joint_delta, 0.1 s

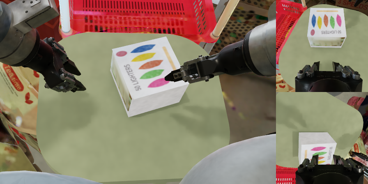R joints -126 -46 100 137 -22 8 -48, 315 28 667, 28 45 -85, -41 86 32, 39. L joints 78 16 -33 -124 -58 26 36, 341 207 605, 14 -48 -86, -96 -28 0, 35. Camera 0 199 1207, 46 -16 -88, -8 -99 14

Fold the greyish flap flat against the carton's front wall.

done
